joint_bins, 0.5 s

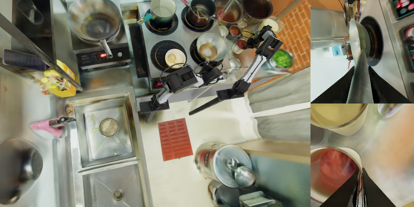R joints -41 156 125 -45 -2 -6, 430 -660 262, 20 -13 -97, -57 -82 -1, 8. L joints -77 102 50 20 -40 68, 208 -108 458, 78 -48 -41, -34 22 -91, 31. Camera -212 437 1382, 21 -14 -97, -18 -98 10

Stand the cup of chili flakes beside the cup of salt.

128 128 128 128 128 128 0 128 128 129 126 128 127 165
